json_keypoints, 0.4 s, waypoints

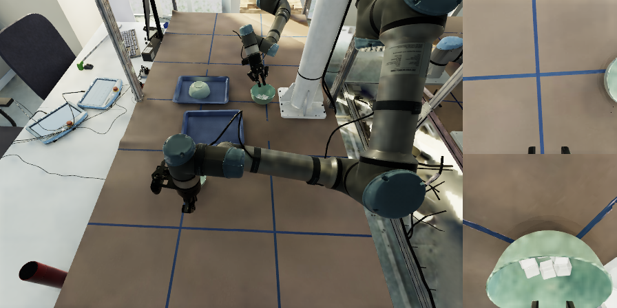R 242 -37 108, -34 54 -77, -85 -52 1, 30. L 525 790 249, 3 0 -100, -6 -100 0, 29. Camera 382 1126 999, 2 -59 -81, -100 -3 0
{"right": {"points": [282.2, -101.6, 201.0, 262.9, -24.1, 108.0, 220.2, -50.3, 108.5]}, "left": {"points": [521.4, 790.5, 369.4, 523.2, 765.4, 249.5, 526.1, 814.7, 249.4]}}

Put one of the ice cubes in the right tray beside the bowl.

{"right": {"points": [272.3, -73.0, 161.1, 245.8, 7.2, 72.3, 203.9, -19.8, 74.4]}, "left": {"points": [521.5, 790.5, 369.5, 523.2, 765.2, 249.6, 526.1, 814.8, 249.5]}}
